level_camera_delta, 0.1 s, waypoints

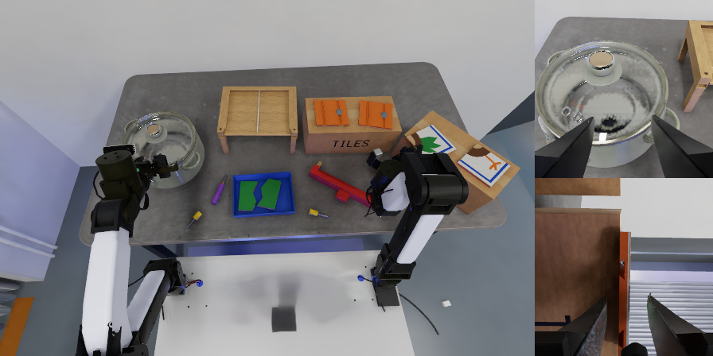R 453 731 484, 75 0 66, 0 -100 0, 30. L -314 602 384, -10 53 84, 99 0 12, 44. Camera 862, -2 88 47, 100 2 0

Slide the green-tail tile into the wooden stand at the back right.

R506502508500499500499 L501499500500500500501
